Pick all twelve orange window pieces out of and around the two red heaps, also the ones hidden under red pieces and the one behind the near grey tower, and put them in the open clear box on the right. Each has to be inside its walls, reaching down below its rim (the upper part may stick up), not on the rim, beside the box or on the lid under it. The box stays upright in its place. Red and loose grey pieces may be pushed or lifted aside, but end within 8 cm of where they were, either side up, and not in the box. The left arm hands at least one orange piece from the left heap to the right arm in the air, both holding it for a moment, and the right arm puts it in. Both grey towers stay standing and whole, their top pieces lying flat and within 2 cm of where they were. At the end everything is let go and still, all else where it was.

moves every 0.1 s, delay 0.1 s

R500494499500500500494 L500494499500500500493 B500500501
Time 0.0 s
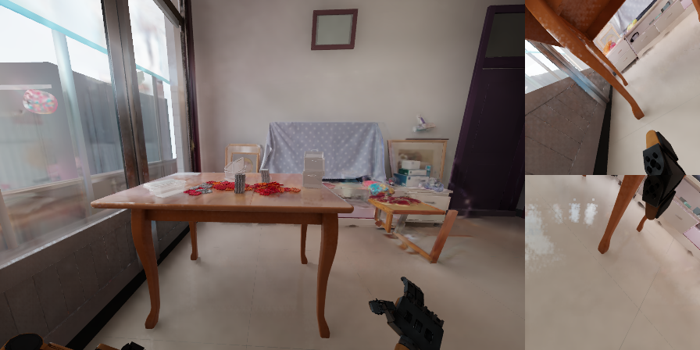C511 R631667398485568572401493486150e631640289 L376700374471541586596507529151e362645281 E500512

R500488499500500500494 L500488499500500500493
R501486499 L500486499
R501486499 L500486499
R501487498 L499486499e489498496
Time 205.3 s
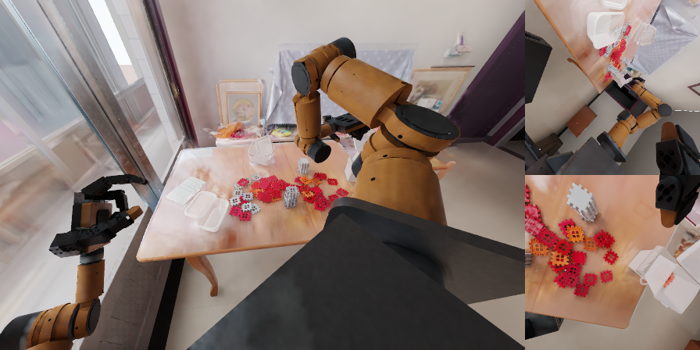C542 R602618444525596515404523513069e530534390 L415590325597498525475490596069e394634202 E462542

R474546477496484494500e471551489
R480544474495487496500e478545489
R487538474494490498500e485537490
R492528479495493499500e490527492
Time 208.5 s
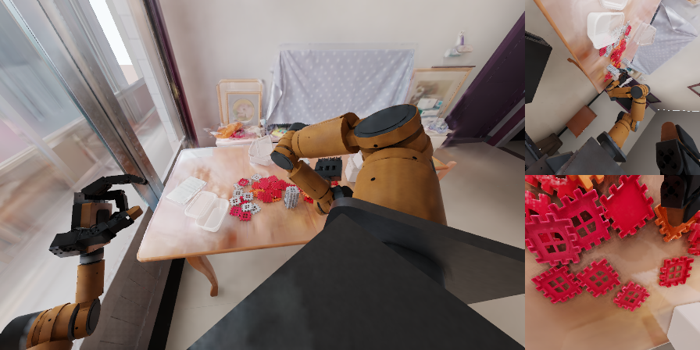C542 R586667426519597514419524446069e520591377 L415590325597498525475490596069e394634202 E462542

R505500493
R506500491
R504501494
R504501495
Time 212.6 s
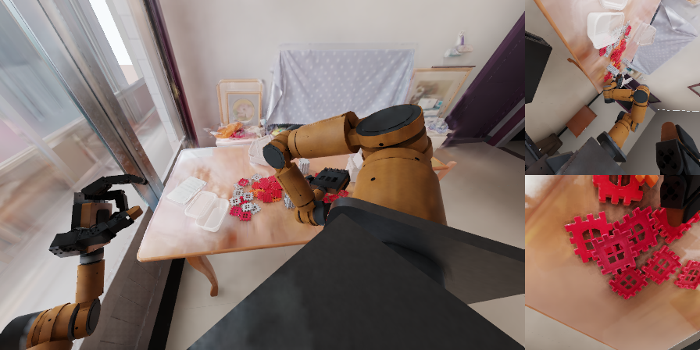C542 R587667404524597506406524477069e513585372 L415590325597498525475490596069e394634202 E462542

R504500497
R503494498
R501488499
R497488503
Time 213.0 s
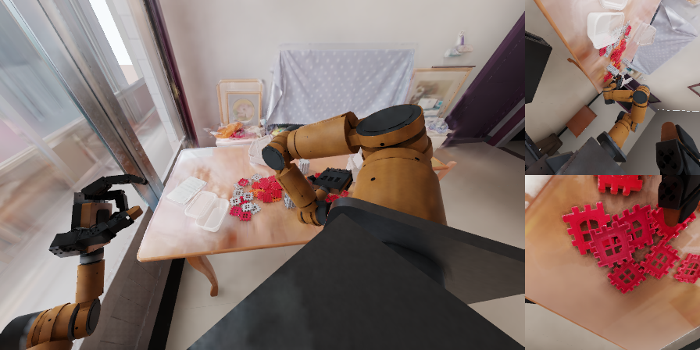C542 R588664403524597506406524477069e512583371 L415590325597498525475490596069e394634202 E462542

R494489506
R494489507
R494489508
R494490508e495485498
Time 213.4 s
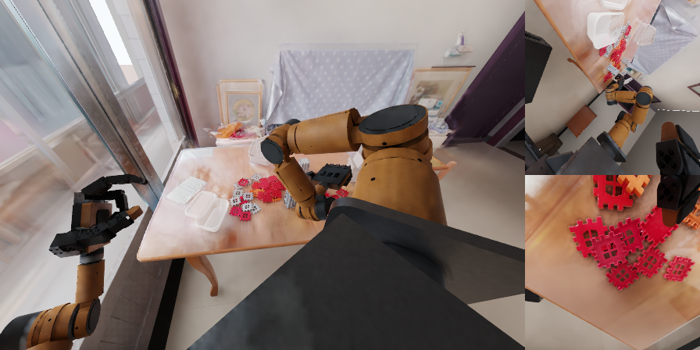C542 R586660406524597506406525477069e510578372 L415590325597498525475490596069e394634202 E462542

R495491506e495487496
R494491506
R494490507
R493489507
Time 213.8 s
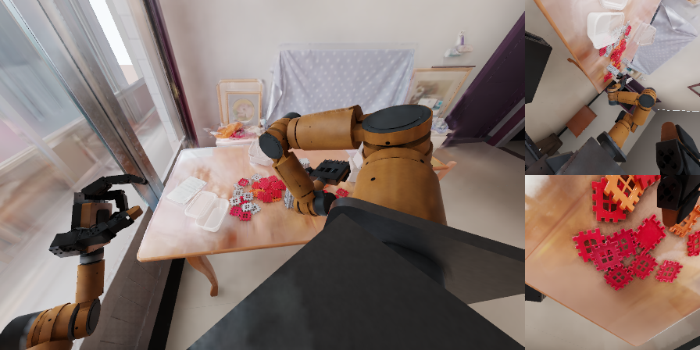C542 R584656409524597506406525477069e509572372 L415590325597498525475490596069e394634202 E462542

R493489507
R494489507
R495491506
R495491507e497487496
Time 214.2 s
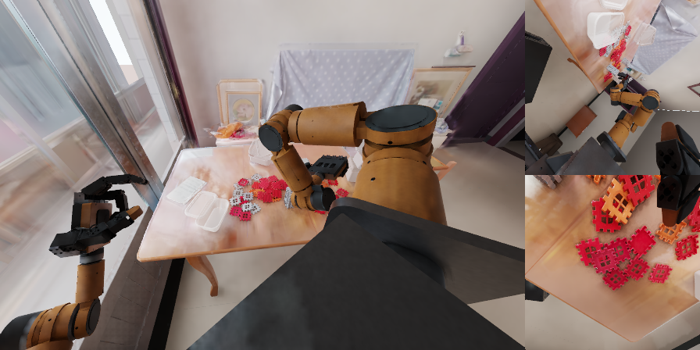C542 R581652412524597506406524477069e509566373 L415590325597498525475490596069e394634202 E462542

R494490507e497485495
R493489507
R494489507
R494489508
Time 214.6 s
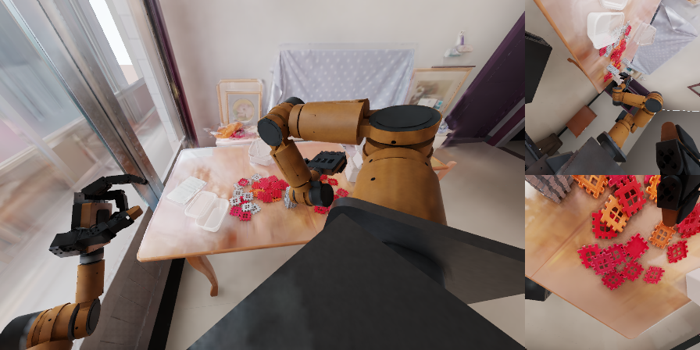C542 R579647415524597505406525477069e509560373 L415590325597498525475490596069e394634202 E462542

R494491507
R497490503
R499487500
R500488500e498487493
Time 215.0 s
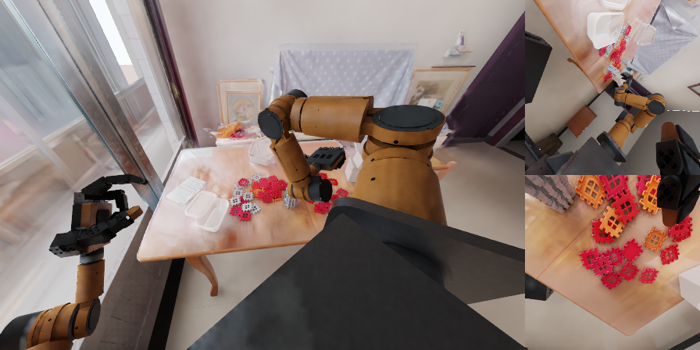C542 R577642416524597506406524477069e509555373 L415590325597498525475490596069e394634202 E462542

R500494501e497493493
R499498501
hold
hold
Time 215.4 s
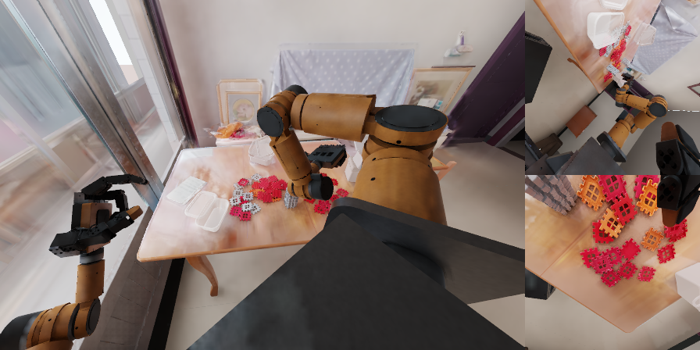C542 R577641416524597506406524477069e509557372 L415590325597498525475490596069e394634202 E462542

R502516501500500504500e501512504
R508550501500499510500e505541510
R518571497499499513500e511561513
R521557494498500509500e512550510
R513523496498501503500e506521504
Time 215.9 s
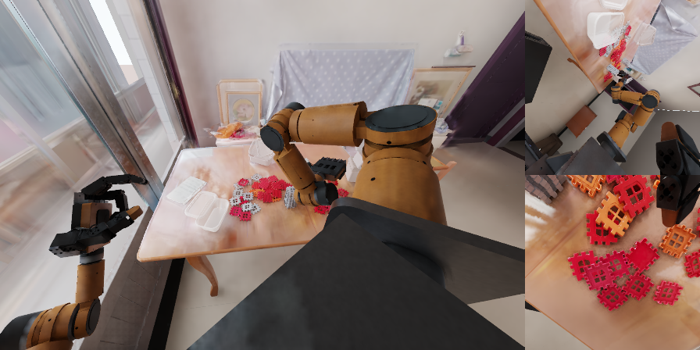C542 R583664416507600505403508476069e511569375 L415590325597498525475490596069e394634202 E462542

R504504499
hold
hold
hold
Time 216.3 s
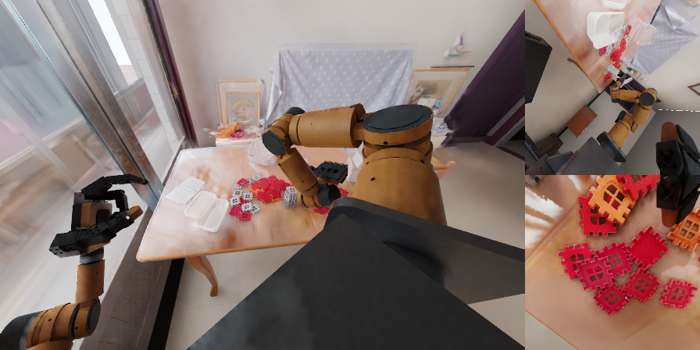C542 R583665415507600504403508476069e512574376 L415590325597498525475490596069e394634202 E462542

R499504501
R498508502
R499507501
R500506500
R500504500
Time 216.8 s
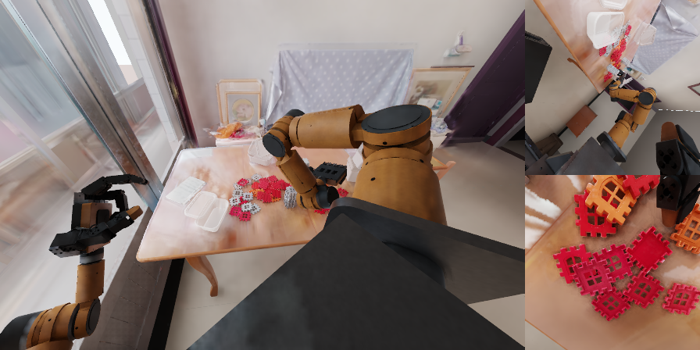C542 R583668416507600505403508476069e512575376 L415590325597498525475490596069e394634202 E462542

R500503499
R500502499500500500494
R500501500500500500494
R500501500
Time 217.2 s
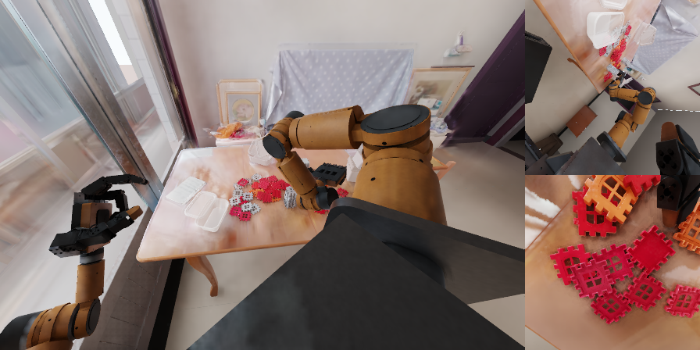C542 R583669416507600505403508476062e512576375 L415590325597498525475490596069e394634202 E462542

R500502500e497503494
R500501500500500500494e497502494
R499501499500500499494
hold
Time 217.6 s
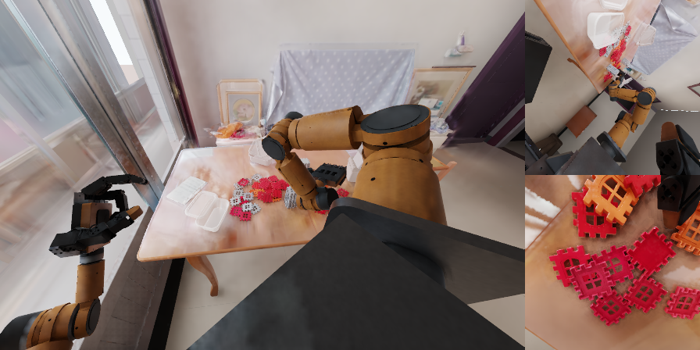C542 R583669416507600505403508477056e512577374 L415590325597498525475490596069e394634202 E462542

hold
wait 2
R500498500
R500496500
R500491500
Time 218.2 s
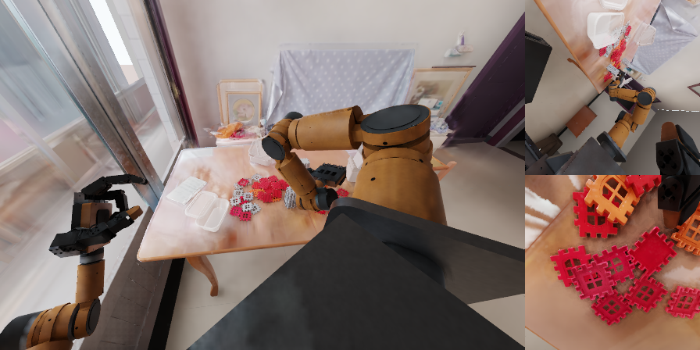C542 R583669416507600505403508477056e512576374 L415590325597498525475490596069e394634202 E462542

R500487500
R500491501
R501498504
R503500507
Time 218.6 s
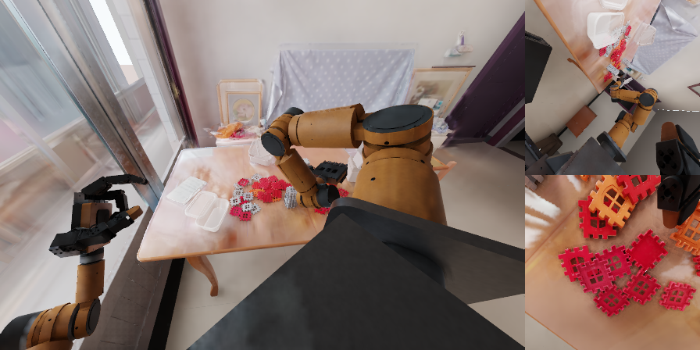C542 R583665416507600505403508476056e512573375 L415590325597498525475490596069e394634202 E462542

R504500510
R504500511
R503499510
R502499506
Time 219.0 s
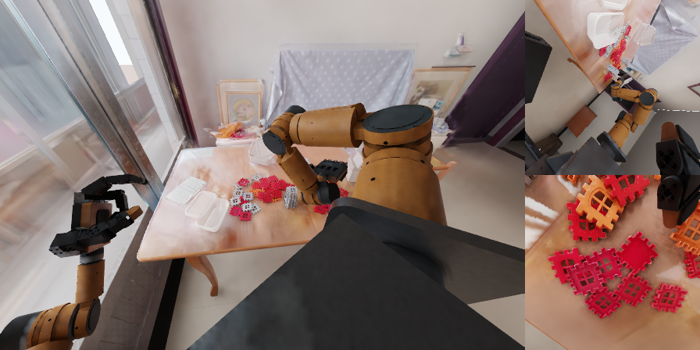C542 R585665421507600505403508476056e513573377 L415590325597498525475490596069e394634202 E462542

R502500506
R502500507
R503499507
R503500507
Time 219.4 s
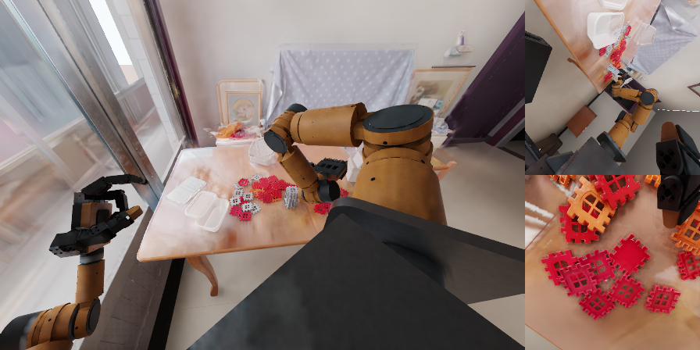C542 R586665423507600505403508476056e514573378 L415590325597498525475490596069e394634202 E462542

R502500506e499501497
R501500505e498501496
R501499505
R501499505
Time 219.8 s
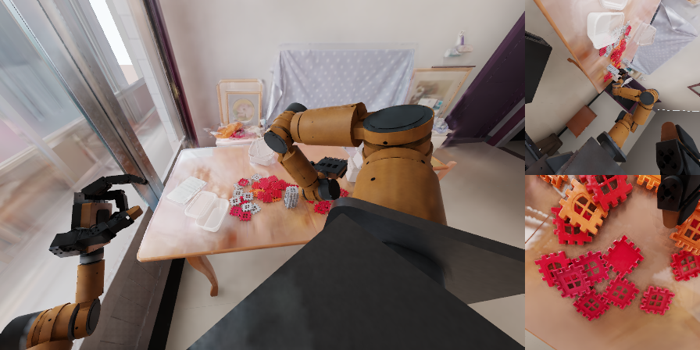C542 R587665425507600505403508476056e514573378 L415590325597498525475490596069e394634202 E462542

R501500504
R501501502
R500502501
R500502501500499500514
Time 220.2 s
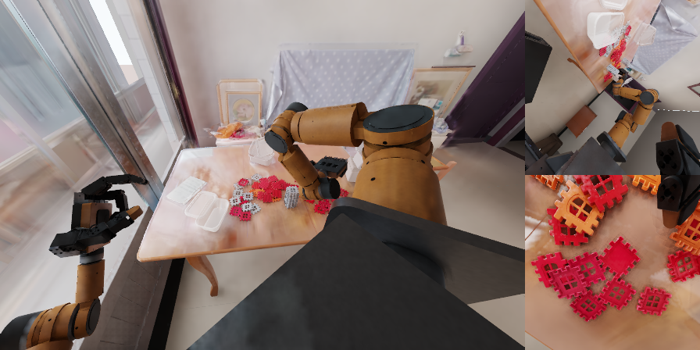C542 R587666426507600505403508477056e514573379 L415590325597498525475490596069e394634202 E462542

R500500500500499500514
hold
hold
hold
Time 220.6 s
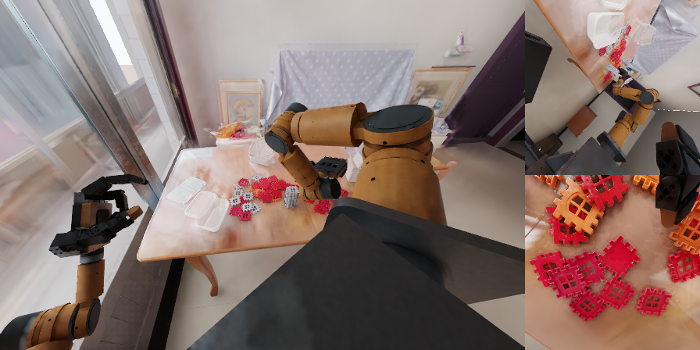C542 R587666426507600505403508476070e514573379 L415590325597498525475490596069e394634202 E462542

hold
hold
R498498497496501498500
R496495494492501496500
R497494497496501498500
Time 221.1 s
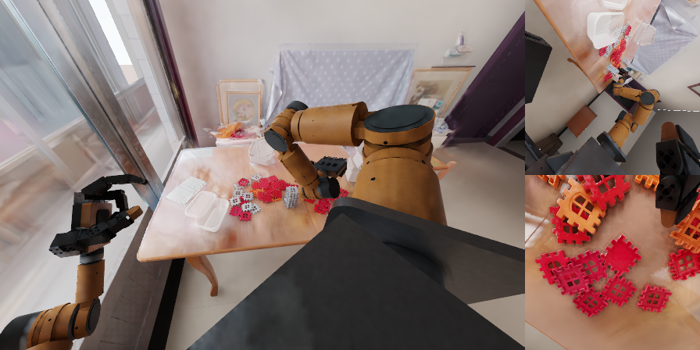C542 R586665425511599498403510476069e514571379 L415590325597498525475490596069e394634202 E462542

R499495500
R500498500
hold
hold
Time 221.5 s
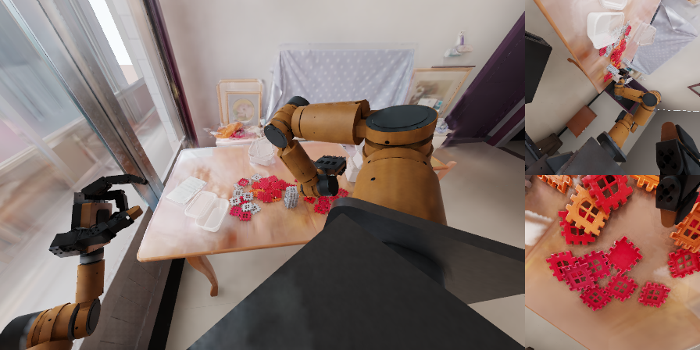C542 R586664425511599498403510476069e514567380 L415590325597498525475490596069e394634202 E462542

hold
R499502502494503497500
R499505503489506494500
R498505503495504497500
R498505502
R500504500
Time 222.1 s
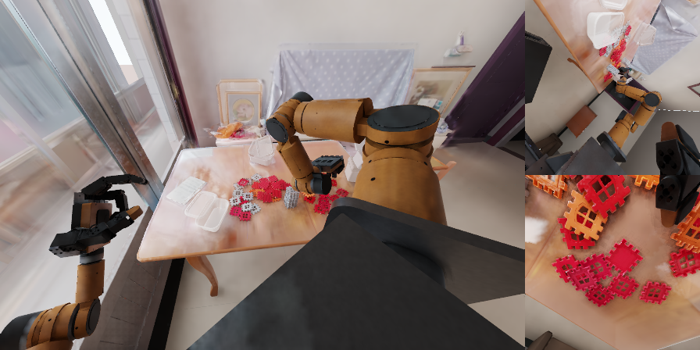C542 R586666426516598488403514481069e515565382 L415590325597498525475490596069e394634202 E462542

R500502500
R500502500500500500494
R500502500500500500494
hold
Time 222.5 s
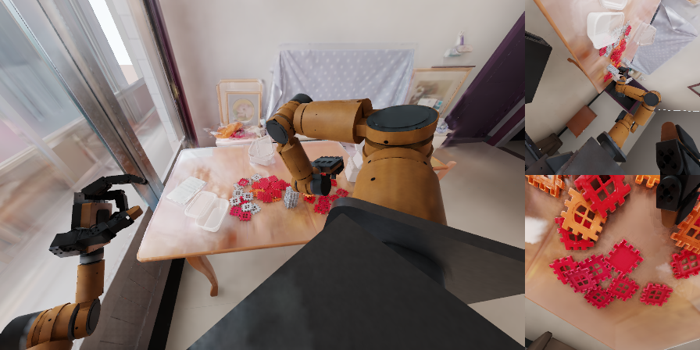C542 R586667426516598488403514481062e515566382 L415590325597498525475490596069e394634202 E462542

R500501499
R500501499500500500488
R500500500500500500488
hold
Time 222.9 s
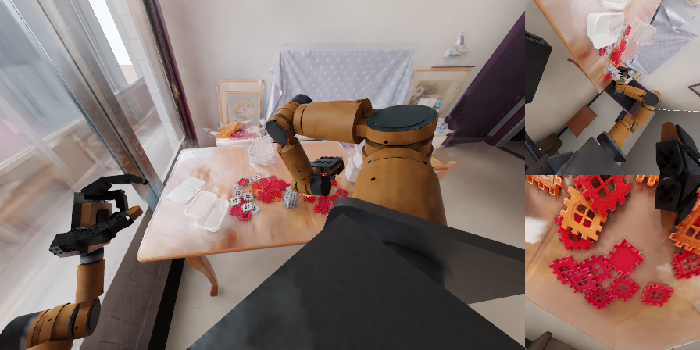C542 R586667426516598488403514480049e515566382 L415590325597498525475490596069e394634202 E462542

hold
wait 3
R500499500
R500497500
R499492502
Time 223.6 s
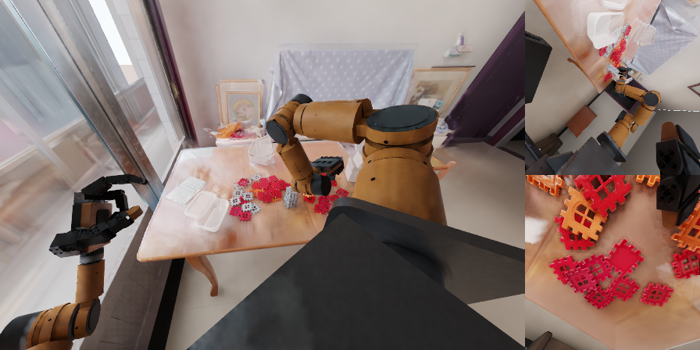C542 R586666426516598488403514481051e515565382 L415590325597498525475490596069e394634202 E462542

R499488504
R498487505
R498487505
R499487505
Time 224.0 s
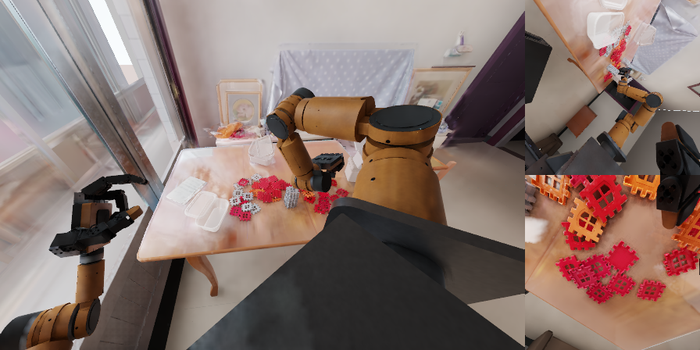C542 R585661427516598488403514480051e516560383 L415590325597498525475490596069e394634202 E462542

R499487505
R499486505
R499491503
R499491503
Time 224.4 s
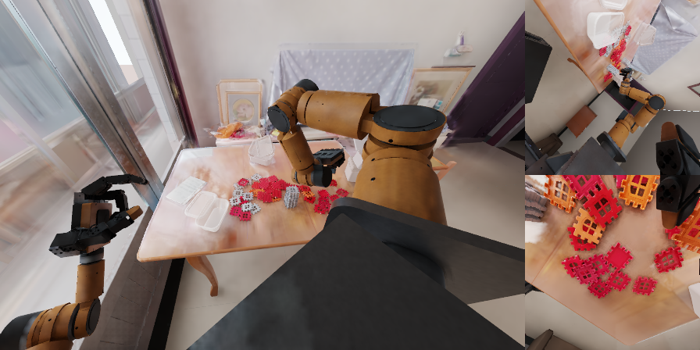C542 R585656429516598488403514480051e517554383 L415590325597498525475490596069e394634202 E462542

R499488504
R498487505
R498487505
R499487505
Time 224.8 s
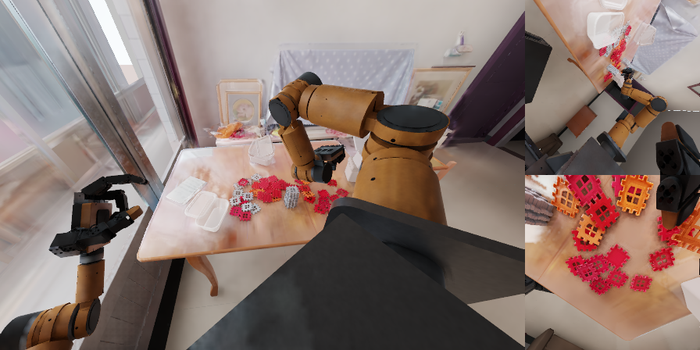C542 R584651431516598488403514480051e518549384 L415590325597498525475490596069e394634202 E462542

R499487505
R499486505
R499491504
R499491501e499491495
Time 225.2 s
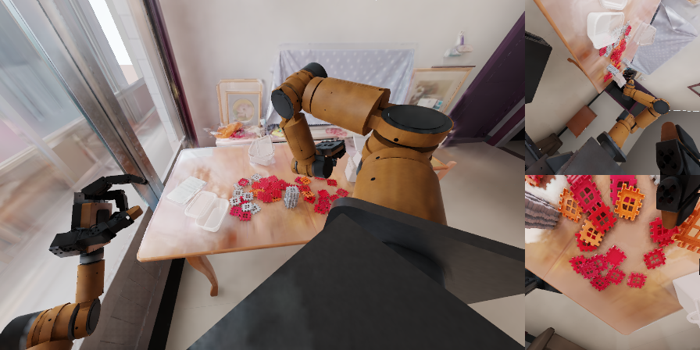C542 R584646433516598488403514481051e519543384 L415590325597498525475490596069e394634202 E462542

R500487500e500487494
R500488501
R500494500
hold
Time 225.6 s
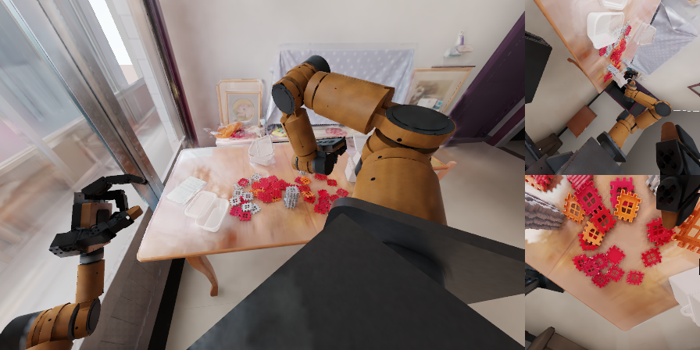C542 R584642433516598488403514481051e519540383 L415590325597498525475490596069e394634202 E462542

hold
hold
R500497503e502497501
R502490510501501500500e506490503
R505480518503504501500e512483506
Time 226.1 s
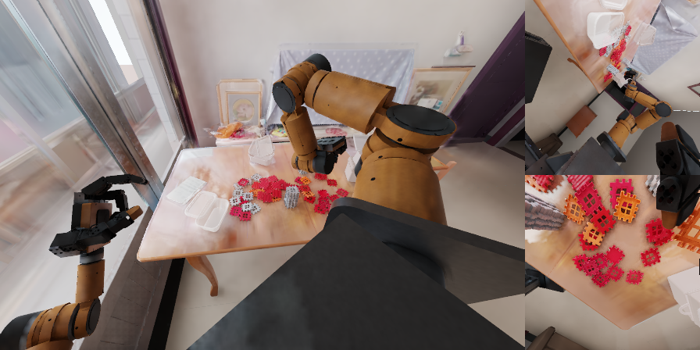C542 R584640435516598488403514481051e521536383 L415590325597498525475490596069e394634202 E462542

R509470524504507501500e519475508
R515463528504508501500e526469510
R521458528504510502500e533466511
R527456525504513502500e540464511
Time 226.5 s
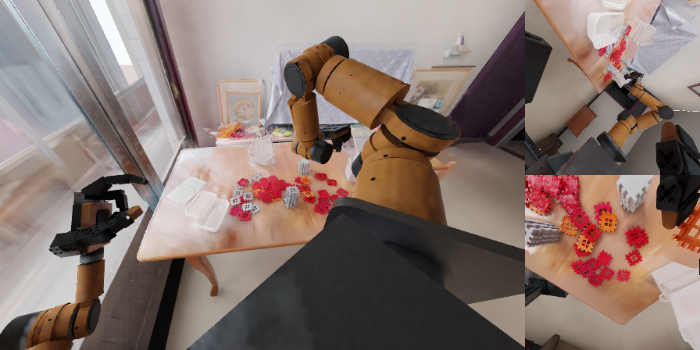C542 R591624446514599491401514494051e532525387 L415590325597498525475490596069e394634202 E462542

R534457520502515504500e547465510
R540462513499516506500e554465508
R543468505497517507500e559470506
R545478496495517509500e562476504
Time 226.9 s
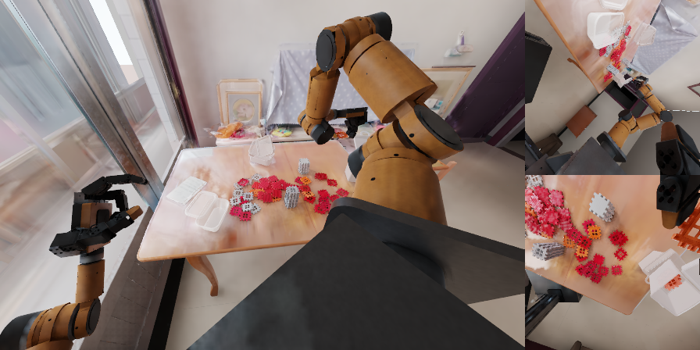C542 R608608451506599487402508517051e554511390 L415590325597498525475490596069e394634202 E462542

R543488489492516511500e564483503
R539498483490514512500e563491502
R533507479489513513500e561498501
R526514476488511514500e556505501
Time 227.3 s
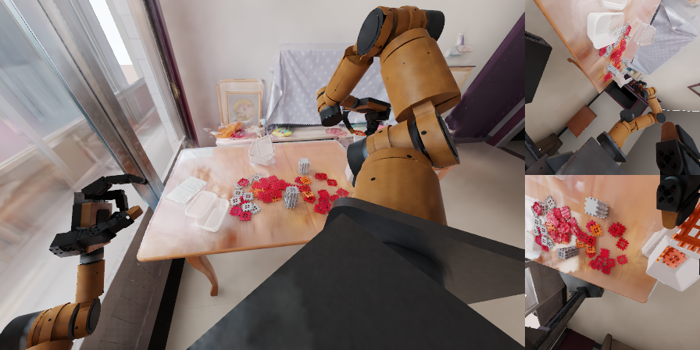C542 R626606443486595472408497538051e580507391 L415590325597498525475490596069e394634202 E462542

R519519476488508514500e550509500
R512521478488506513500e543513500
R506520480489505512500e536514501
R503518483491503511500e528513500
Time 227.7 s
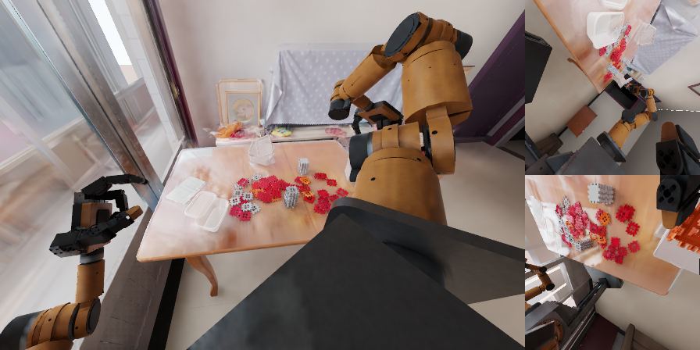C542 R632614433465583457413488548051e598510391 L415590325597498525475490596069e394634202 E462542

R501514488494502508500e519510500
R500508494497501504500e510506501
R499503498e504503500
hold
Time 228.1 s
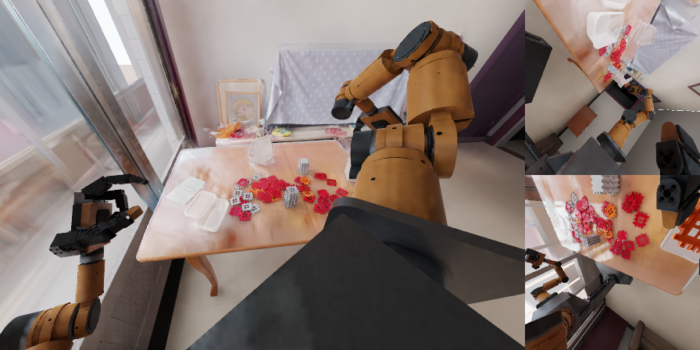C542 R632617430458578453415484550051e604514391 L415590325597498525475490596069e394634202 E462542

hold
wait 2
R503503499
R506506499
R504510499
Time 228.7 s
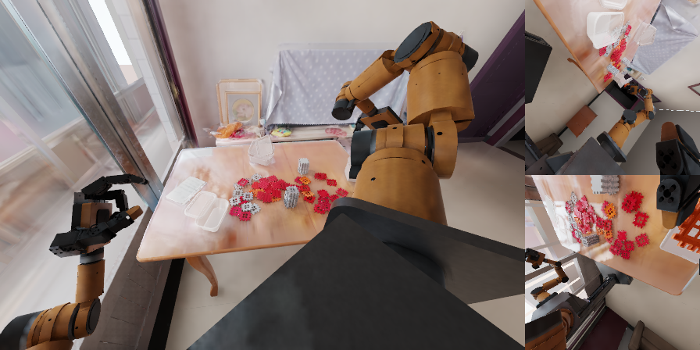C542 R633619430458578453415484550051e605514391 L415590325597498525475490596069e394634202 E462542

R501513499
R500511499
R500508500
R500505500
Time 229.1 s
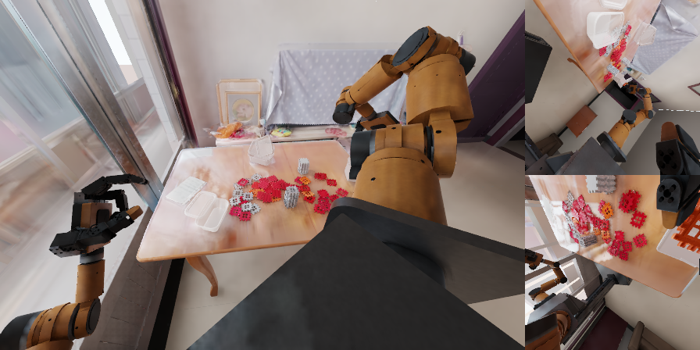C542 R633623430458578453415484550051e606516392 L415590325597498525475490596069e394634202 E462542

R500503500
R500501500500500500520
R500500500500500500520
R500500500500500500506
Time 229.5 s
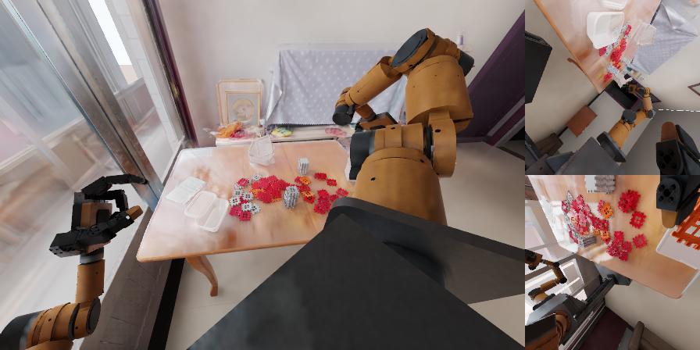C542 R633624430458578453415484550070e606517393 L415590325597498525475490596069e394634202 E462542

hold
hold
hold
hold
